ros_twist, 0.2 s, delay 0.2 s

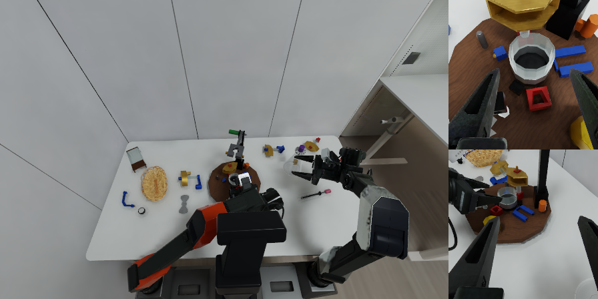R 325 -254 206, 40 91 -14, 92 -40 0, 69. L 312 -33 98, 84 24 -48, 27 -96 -1, 61. Camera -75 21 831, 62 0 -79, -3 -100 -2

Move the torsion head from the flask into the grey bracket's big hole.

right_twist: {linear: {x: 0.067, y: -0.112, z: -0.029}, angular: {x: -0.12, y: 0.08, z: -0.42}}
right_gripper: {position: 0.040}
left_twist: {linear: {x: 0.000, y: 0.000, z: 0.000}, angular: {x: 0.00, y: 0.00, z: 0.00}}
left_gripper: {position: 0.062}
